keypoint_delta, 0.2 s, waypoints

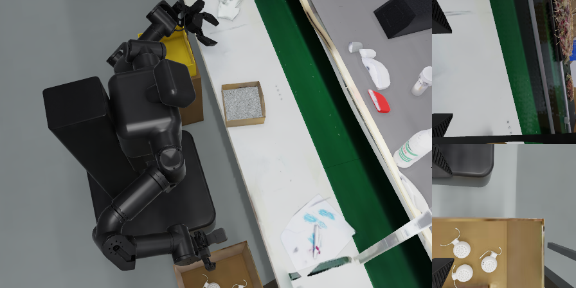R -28 1750 242, 23 97 8, 33 0 -94, 108. L 17 1599 1219, 79 60 -6, -7 -1 -100, 108. Camera 1721, 0 92 38, 100 0 0

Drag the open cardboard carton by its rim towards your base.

R501511500513500463487500534
